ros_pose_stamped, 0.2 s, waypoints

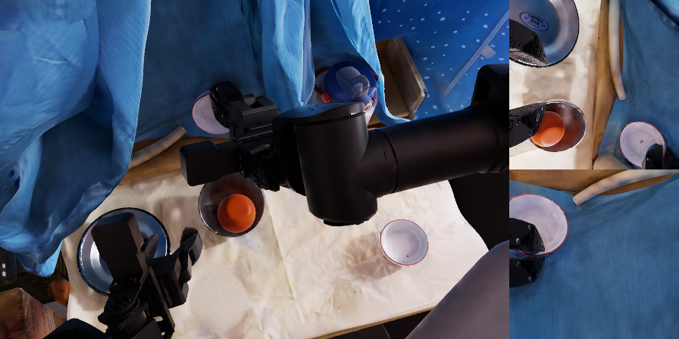R 590 -42 207, 86 11 -49, 50 -24 83, 5. L 420 114 124, 63 -30 -71, -25 -95 18, 49. Camera 174 78 880, 36 -17 -92, -42 -91 0
right_pose: {position: {x: 0.5902, y: -0.0419, z: 0.2074}, orientation: {x: 0.663, y: 0.554, z: 0.425, w: 0.272}}
right_gripper: {position: 0.0045}
left_pose: {position: {x: 0.4196, y: 0.1142, z: 0.1243}, orientation: {x: 0.922, y: -0.085, z: 0.355, w: 0.130}}
left_gripper: {position: 0.0489}

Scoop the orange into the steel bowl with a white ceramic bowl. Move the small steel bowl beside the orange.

right_pose: {position: {x: 0.5887, y: -0.0438, z: 0.2054}, orientation: {x: 0.665, y: 0.554, z: 0.419, w: 0.275}}
right_gripper: {position: 0.0000}
left_pose: {position: {x: 0.4196, y: 0.1143, z: 0.1245}, orientation: {x: 0.923, y: -0.084, z: 0.355, w: 0.126}}
left_gripper: {position: 0.0499}
